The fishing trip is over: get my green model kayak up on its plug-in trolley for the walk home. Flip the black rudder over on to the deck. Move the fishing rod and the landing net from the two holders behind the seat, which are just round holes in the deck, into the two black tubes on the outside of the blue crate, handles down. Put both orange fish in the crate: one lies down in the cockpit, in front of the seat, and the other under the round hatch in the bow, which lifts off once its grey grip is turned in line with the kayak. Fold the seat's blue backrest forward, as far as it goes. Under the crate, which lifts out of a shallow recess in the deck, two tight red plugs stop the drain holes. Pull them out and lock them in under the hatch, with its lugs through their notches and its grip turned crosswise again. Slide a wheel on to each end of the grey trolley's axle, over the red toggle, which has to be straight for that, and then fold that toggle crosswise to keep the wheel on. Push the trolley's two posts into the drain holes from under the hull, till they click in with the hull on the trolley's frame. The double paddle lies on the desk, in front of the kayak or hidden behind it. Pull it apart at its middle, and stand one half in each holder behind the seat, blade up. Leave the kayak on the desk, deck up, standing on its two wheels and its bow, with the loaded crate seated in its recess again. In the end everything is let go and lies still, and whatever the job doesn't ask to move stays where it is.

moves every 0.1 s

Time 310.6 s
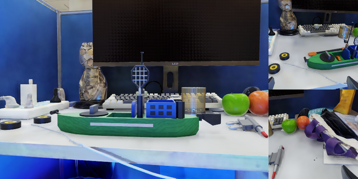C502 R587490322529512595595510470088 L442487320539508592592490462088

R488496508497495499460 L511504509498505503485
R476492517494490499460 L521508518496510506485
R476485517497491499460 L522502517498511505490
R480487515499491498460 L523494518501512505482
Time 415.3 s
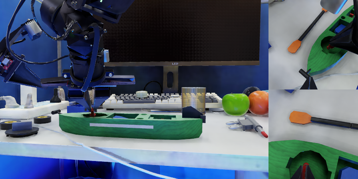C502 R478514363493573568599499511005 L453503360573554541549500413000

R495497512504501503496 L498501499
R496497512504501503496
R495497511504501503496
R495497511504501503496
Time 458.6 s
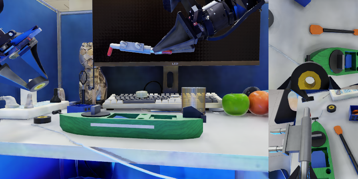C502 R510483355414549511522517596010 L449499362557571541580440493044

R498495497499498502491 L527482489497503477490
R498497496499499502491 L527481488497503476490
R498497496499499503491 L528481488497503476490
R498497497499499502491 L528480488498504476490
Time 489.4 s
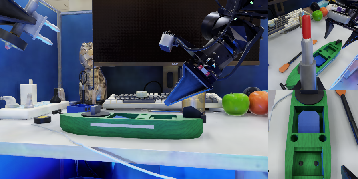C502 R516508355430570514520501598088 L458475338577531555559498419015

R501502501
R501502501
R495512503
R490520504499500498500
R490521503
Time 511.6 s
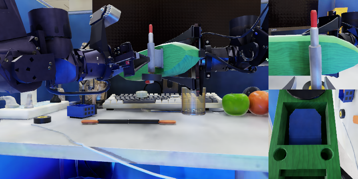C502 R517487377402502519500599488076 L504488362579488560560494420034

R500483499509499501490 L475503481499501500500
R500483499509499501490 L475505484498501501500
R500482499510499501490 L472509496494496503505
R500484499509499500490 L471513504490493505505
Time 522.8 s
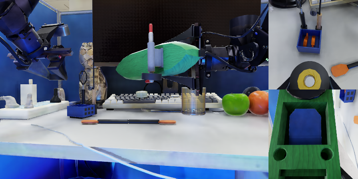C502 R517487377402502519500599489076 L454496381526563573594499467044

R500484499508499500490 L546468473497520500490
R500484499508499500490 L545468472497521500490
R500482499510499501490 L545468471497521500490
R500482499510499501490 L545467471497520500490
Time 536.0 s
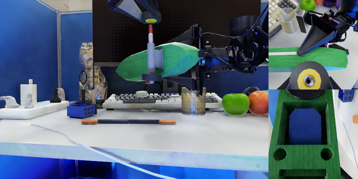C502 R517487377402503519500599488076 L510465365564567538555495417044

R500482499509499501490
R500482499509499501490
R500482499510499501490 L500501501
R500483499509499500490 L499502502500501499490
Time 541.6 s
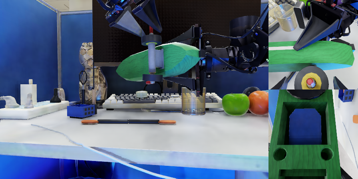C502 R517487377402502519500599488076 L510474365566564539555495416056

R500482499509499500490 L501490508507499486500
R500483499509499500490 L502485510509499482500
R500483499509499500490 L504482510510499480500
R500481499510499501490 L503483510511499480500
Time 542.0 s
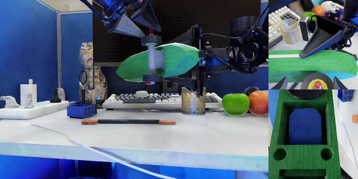C502 R517487377402503519500599487076 L510473367574550545555493417056

R500481499510499501490 L503485507508500487500
R500481499510499501490 L502487504504500493500
R500482499509499500490 L501491501501500497500
R500483499509499500490 L500494500
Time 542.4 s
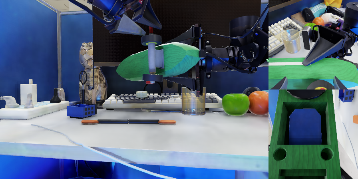C502 R517487377402502519500599488076 L511471369578540548555493417056

R500483499509499500490 L500494500
R500481499510499501490 L500494500
R500481499510499501490 L500494500
R500481499510499501490 L500494500
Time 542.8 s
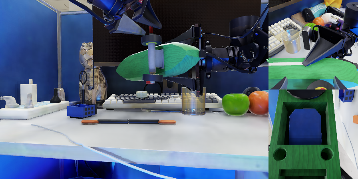C502 R517487377402502519500599488076 L511470369578539548555493417056

R500482499509499500490 L500494500
R500483499509499500490 L500494500
R500483499509499500490 L500495500
R500481499510499501490 L500495500
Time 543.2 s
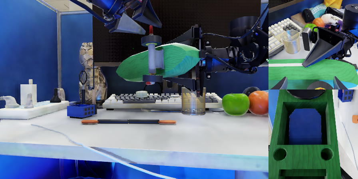C502 R517487377402503519500599488076 L511470369578539548555492417056

R500481499509499501490 L500497501
R500481499509499501490 L500497501
R500482499509499500490 L500497501
R500482499509499500490 L500497501
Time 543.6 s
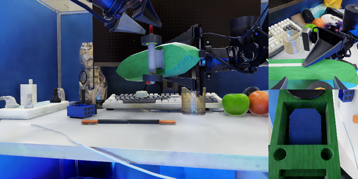C502 R517487377402503519500599487076 L511470369578539548555492417056

R500482499509499500490 L500497501
R500481499510499501490
R500480499510499501490
R500480499510499501490
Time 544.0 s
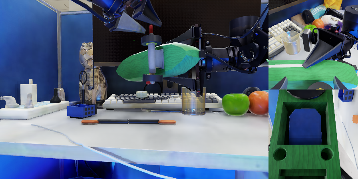C502 R517487377402502519500599488076 L511469369579539548555492417056

R500482499509499501490 L496500507
R500482499509499500490 L492501513500500498500
R500482499509499500490 L489505517
R500482499509499500490 L490508517
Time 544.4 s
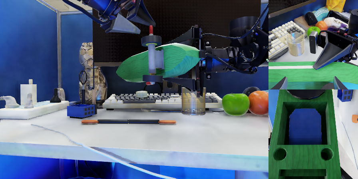C502 R517488377402503519500599487076 L508468373579537549555491417056

R500481499510499501490 L494505511
R500480499510499501490 L499504504
R500480499510499501490 L501504500
R500482499510499500490 L501510499
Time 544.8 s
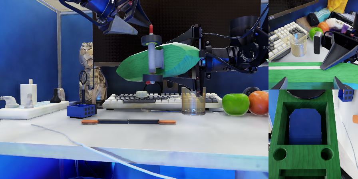C502 R517487377402502519500599487076 L506468376579536549555491417056

R500482499510499500490 L501514499
R500482499509499501490 L501514499
R500481499509499501490 L500513500
R500481499510499501490 L500513501
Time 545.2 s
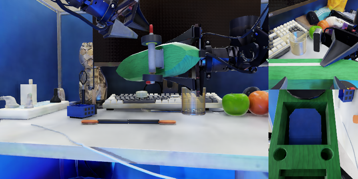C502 R517487377402502519500599488076 L506471376579536549555490417056

R500482499509499500490 L500513501
R500482499509499500490 L498511503
R500483499509499500490 L497509505
R500481499510499501490 L497508505
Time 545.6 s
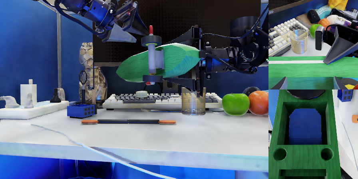C502 R517488377402503519500599487076 L505474377579537549555490417056

R500480499510499501490 L499506503
R500481499510499501490 L501503501
R500482499509499500490 L501503500
R500482499509499500490 L501504500
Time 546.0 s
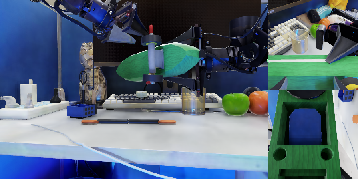C502 R517487377402503519500599487076 L505474377579536549555490417056

R500482499509499501490 L501504500
R500481499510499501490 L501504500
R500480499510499501490 L501504500
R500482499509499500490 L501503500
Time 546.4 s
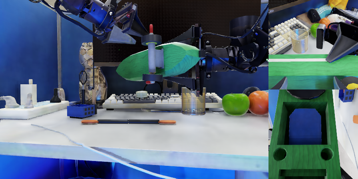C502 R517487377402502519500599488076 L505474377579537549555491417056

R500483499509499500490 L501502500
R500483499509499500490
R500481499510499501490
R500481499510499501490
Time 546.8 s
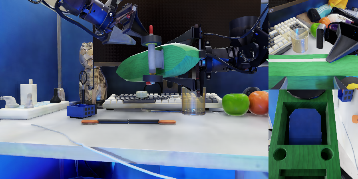C502 R517487377402503519500599487076 L505474378579537549555491417056

R500481499510499501490
R500482499509499500490
R500483499509499500490
R500483499509499500490
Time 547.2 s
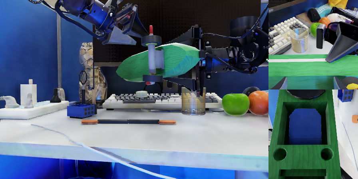C502 R517488377402503519500599487076 L505475377579537548555491417056

R500481499510499501490
R500481499509499501490
R500481499509499501490
R500482499509499501490
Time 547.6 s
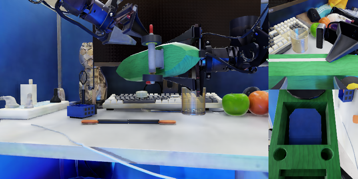C502 R517487377402502519500599488076 L505475377579537548555491417056

R500482499509499500490
R500482499509499500490
R500483499509499500490
R500481499510499501490
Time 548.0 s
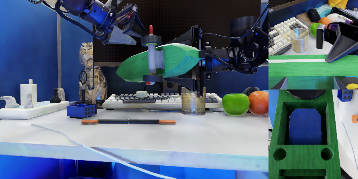C502 R517488377402503519500599487076 L505475377579537548555491417056

R500480499510499501490
R500480499510499501490
R500482499509499500490
R500482499509499500490
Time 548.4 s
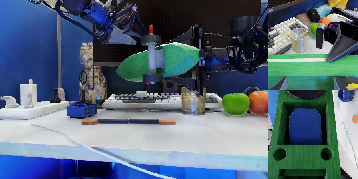C502 R517487377402503519500599487076 L505475377579537549555491417056

R500482499509499501490
R500481500510499501490
R500480499510499501490
R500482499509499500490
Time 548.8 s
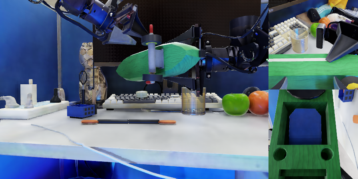C502 R517487377402502519500599488076 L505475377579537549555491417056

R500482499509499500490
R500482499509499500490
R500481499510499501490
R500480499510499501490
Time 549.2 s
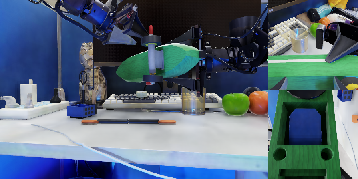C502 R517487377402503519500599487076 L505475377579537549555491417056

R500480499510499501490
R500482499510499501490
R500482499510499500490
R500482499509499500490
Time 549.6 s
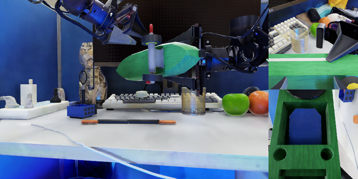C502 R517487377402502519500599488076 L505475377579537548555491417056

R500483499509499500490
R500481499510499501490
R500481499510499501490
R500481499510499501490
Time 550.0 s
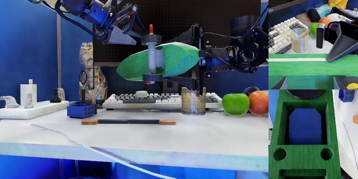C502 R517487377402502519500599488076 L505475377579537548555491417056

R500483499509499500490
R500483499509499500490
R500483499509499500490
R500481499509499501490
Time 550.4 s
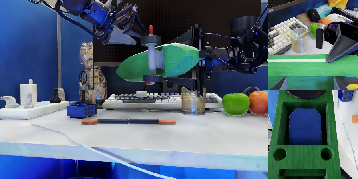C502 R517487377402503519500599487076 L505475377579537548555491417056

R500481499509499501490
R500481499510499501490
R500482499509499501490
R500482499509499500490
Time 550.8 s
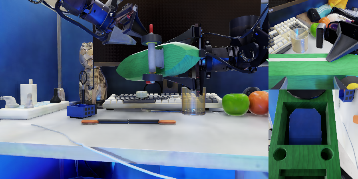C502 R517487377402502519500599488076 L505475377579537548555491417056

R500483499509499500490
R500483499509499500490
R500481499510499501490
R500481499510499501490
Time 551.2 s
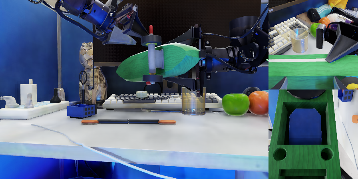C502 R517487377402502519500599488076 L505475377579537548555491417056

R500481499510499501490
R500482499509499500490
R500483499509499500490
R500483499509499500490
